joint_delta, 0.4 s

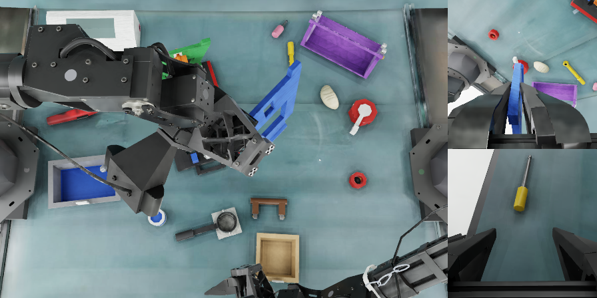R joints 36 27 20 71 -25 -58, -254 15 50, -10 81 -58, 98 17 8, 57. L joints -3 7 -14 2 70 130, -8 -19 293, 3 -43 -90, 67 68 -30, 8. Camera -155 2 783, 26 0 -97, 1 -100 0

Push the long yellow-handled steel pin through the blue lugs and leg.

R521534452567450514501 L500500500500500500492
